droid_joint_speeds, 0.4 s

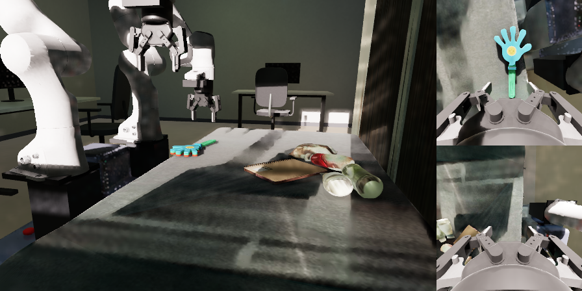R joints 0 -40 0 -153 0 112 44, 329 -251 308, -2 0 -100, -100 -1 2, 85. L joints -6 -24 -7 -173 -5 149 49, 295 188 119, -1 0 -100, -98 22 1, 85. Camera 691 -949 295, -28 93 -23, 96 28 0

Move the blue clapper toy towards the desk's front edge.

[0.00, 0.00, 0.00, 0.00, 0.00, 0.00, 0.00, 0.00, 0.00, 0.00, -0.01, 0.00, 0.00, 0.00, 0.00, 0.00]
